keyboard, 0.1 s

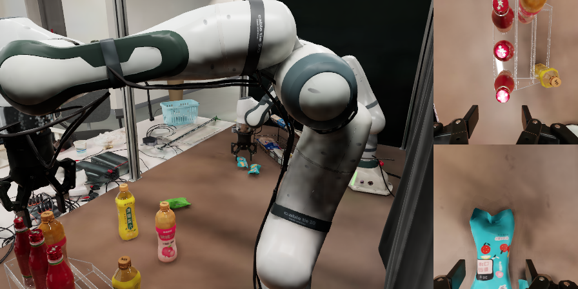R 150 726 1681, 0 100 0, 100 0 4, 76. L -330 349 543, 2 100 -2, 65 0 76, 60. Camera 762, 0 35 94, 100 0 0

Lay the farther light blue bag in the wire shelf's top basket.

R> f1 x1 L> x1
